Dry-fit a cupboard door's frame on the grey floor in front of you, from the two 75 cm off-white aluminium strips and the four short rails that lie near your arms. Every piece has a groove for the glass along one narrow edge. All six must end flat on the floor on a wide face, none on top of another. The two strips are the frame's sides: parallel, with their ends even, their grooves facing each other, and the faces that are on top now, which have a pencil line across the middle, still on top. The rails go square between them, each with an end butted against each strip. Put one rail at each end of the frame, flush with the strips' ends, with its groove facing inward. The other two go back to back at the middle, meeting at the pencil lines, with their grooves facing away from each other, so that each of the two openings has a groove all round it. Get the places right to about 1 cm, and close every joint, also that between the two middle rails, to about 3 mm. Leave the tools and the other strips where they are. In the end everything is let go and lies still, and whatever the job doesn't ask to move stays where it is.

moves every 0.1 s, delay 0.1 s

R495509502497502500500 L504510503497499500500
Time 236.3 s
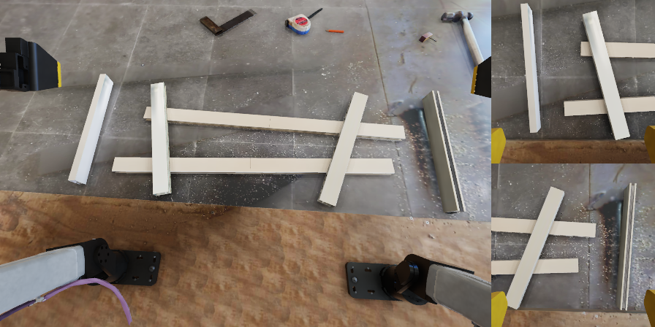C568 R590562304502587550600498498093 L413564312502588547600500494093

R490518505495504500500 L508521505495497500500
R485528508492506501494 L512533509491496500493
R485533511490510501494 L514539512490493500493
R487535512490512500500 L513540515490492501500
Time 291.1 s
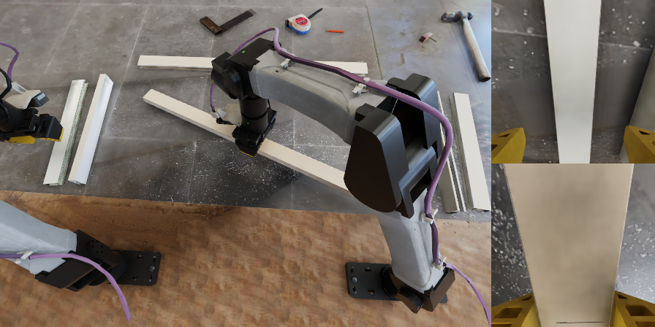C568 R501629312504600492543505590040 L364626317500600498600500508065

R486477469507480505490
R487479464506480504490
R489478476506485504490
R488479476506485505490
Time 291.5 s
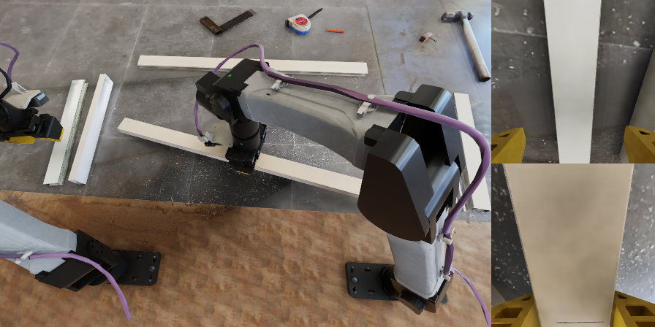C568 R497629301504600493529506596040 L364626317500600498600500508065

R489482475506485505490
R491484471506484505490
R491483477506487505490
R492488487506490505490
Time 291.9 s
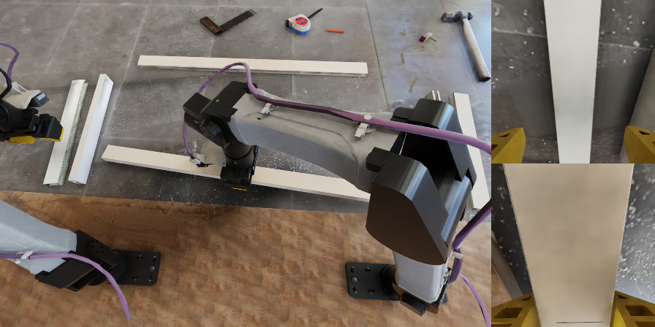C568 R493630290505600494514506599040 L364626317500600498600500508065

R495492496506493505490
R498496498505495505490
R499496498505495504490
R498494498505495504490
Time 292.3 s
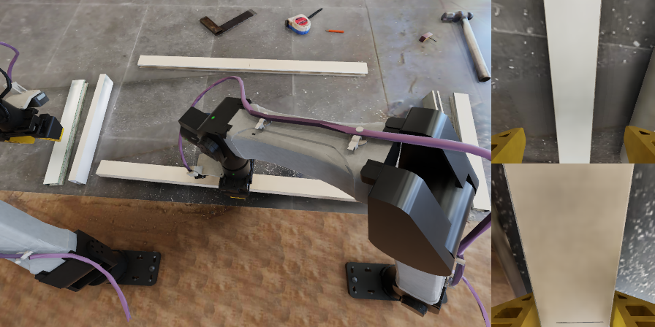C568 R493634289504600494511505599040 L364626317500600498600500508065

R496492499505495505490
R497492500505496504490
R499493501505496504490
R499494501504497503490
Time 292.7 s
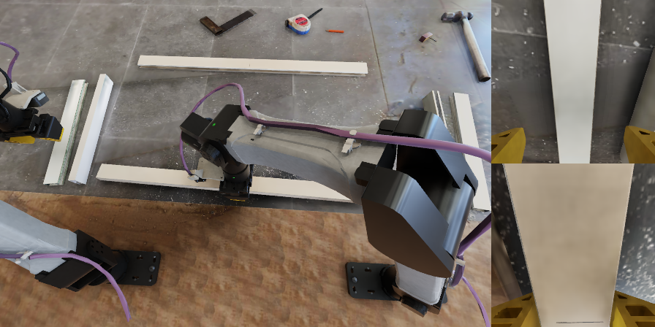C568 R492636288503600495510505599040 L364626317500600498600500508065

R500494500504497503490
R499491501504497503490
R500491500504497502490
R501490500504497502490
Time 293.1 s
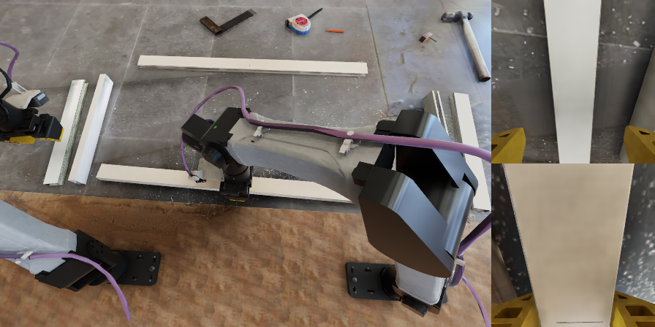C568 R492637289502600496510504599040 L364626317500600498600500508065

R501490500503497502490
R501489500503497502490
R501489499503497502490
R501489499503497502490
R501489499503497502490
R501489499503497502490
R501489499503497502490
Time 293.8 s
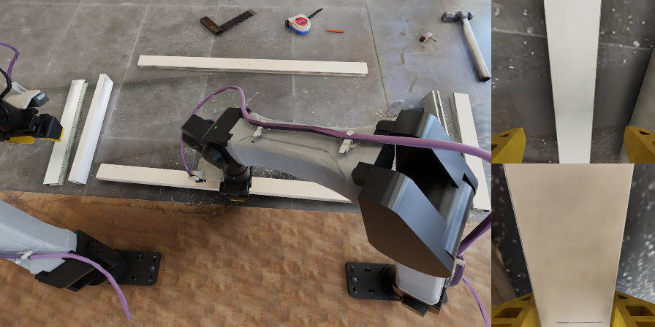C568 R492637289502600496510504599040 L364626317500600498600500508065

R501488500503497502490
R499487502504497502490
R498489503503498502490
R499493502
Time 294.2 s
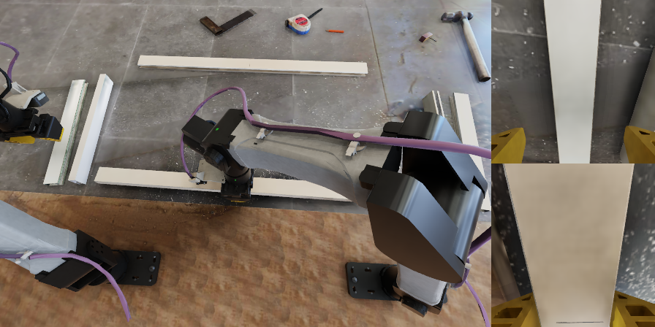C568 R492636288501600497507503600040 L364626317500600498600500508065

R499494502
R499494502
R499494502
R499494502
R499494502
R499494502
R499495501
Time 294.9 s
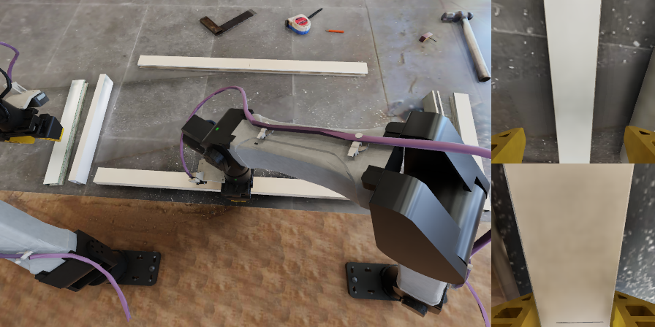C568 R492636288501600498507502600040 L364626317500600498600500508065

R499495501
R499497501
R500499500
hold
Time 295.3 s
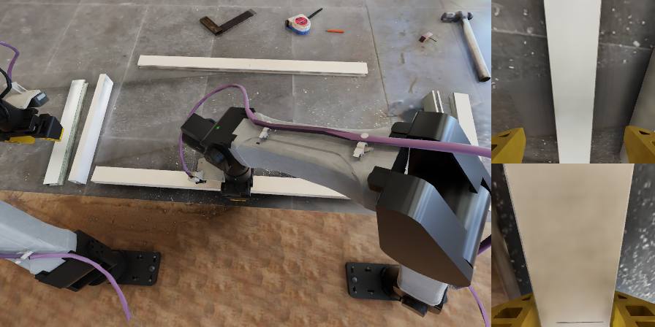C568 R492635288500600499506501600040 L364626317500600498600500508065

hold
R501504500 L500509500
R502508500 L500518500
R503511500 L500530500
R503514500 L499538501
R502514501 L498534503
R500515502 L496528505503501501500
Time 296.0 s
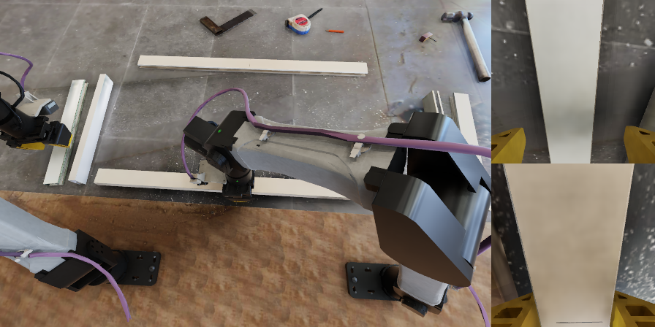C568 R493637288500600499506501600040 L365636315502600495600498508065

R500516502 L495520506504500502500
R501517501 L496518506504500502500
R502516500 L497513505503501501500
R503515500 L498509504
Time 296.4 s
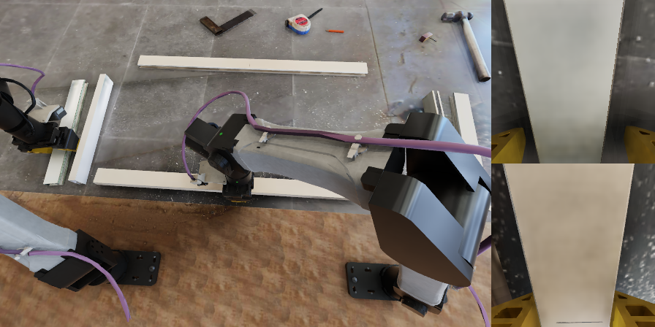C568 R492638288499600500506501600040 L365641316501600497600499508065

R503513500499501499521 L498505503502501501460
R503513500499501498521 L499504503502501501460
R503512500499501498517 L499504502502501500475
R504512499 L500504502501501500481
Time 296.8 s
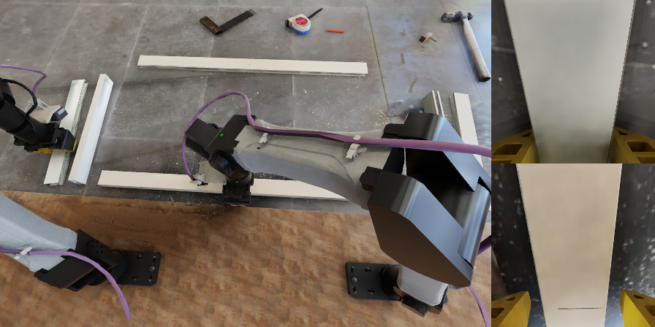C568 R492639289498600500506500600060 L364641317500600497600500508040

R504512499 L500504502501501500481
R504512499 L500504502501500500481
R504512499 L500504502
R504512499 L499504502
R504501499 L499496502
R504489499 L499489502
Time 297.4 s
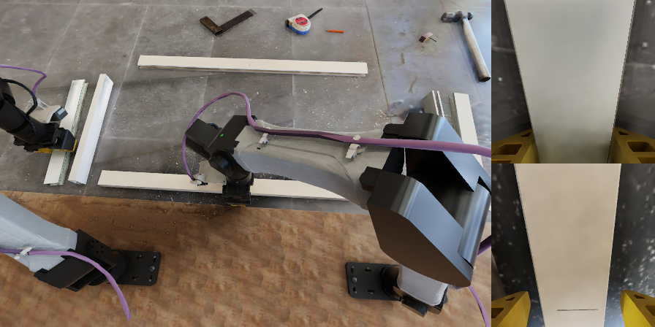C568 R492639289498600500506500600060 L364641317500600497600500508040

R503474499 L500472502
R503460499 L500456502
R511445502499504499500 L499439503
R523437502499507499500 L498427503503500502490
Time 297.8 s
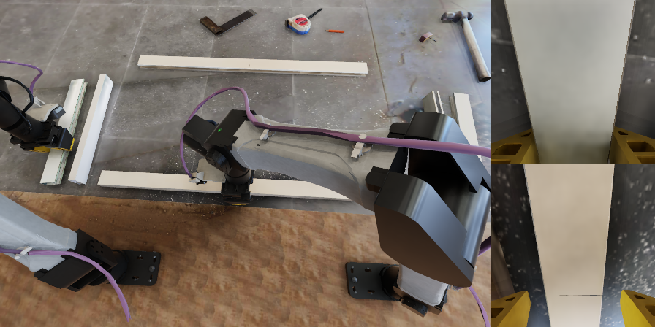C568 R492634289499600500506500600060 L365637316502600495600498508040

R538450504499512498500 L509433502504501502490
R548468506498516498500 L521444500503501502490
R555486508497519497500 L531458496
R545498502496515495500 L526470499
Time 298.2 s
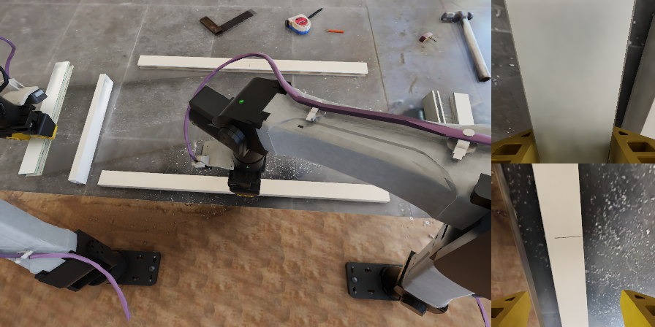C568 R502619291496600502517499599060 L367621318501600497600499506040

R541500502497514496500 L530478499
R540498503498515498500 L536485498502499501490
R546497505498517499500 L544488497503499501490
R536495509500516500500 L536487501504499502490
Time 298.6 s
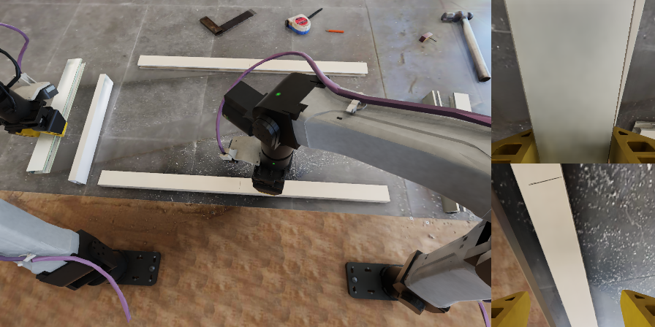C568 R513620291500600499527501596060 L377620317502600494600498504040

R533495509500515501500 L533487504506498502490
R535497508500515501500 L533488506506497503490
R542498508500517501500 L539490505506497502490
R534497508500515501500 L532489507507497502490
